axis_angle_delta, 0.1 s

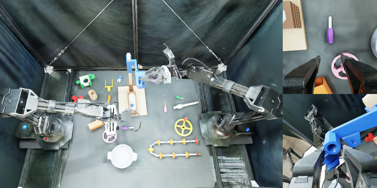R 151 -31 367, -9 100 2, 71 7 -70, 26. L 15 104 91, 2 -29 -96, -100 -3 -2, 36. Camera -251 -6 1043, 43 -2 -90, -2 -100 2

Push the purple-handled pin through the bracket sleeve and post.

right position: 0.6 0.0 -0.7; rotation: -0.61 0.57 -0.55 1.7; gripper: 2.3
left position: -0.1 -0.9 -0.6; rotation: 0.38 0.86 -0.33 1.2; gripper: 3.6
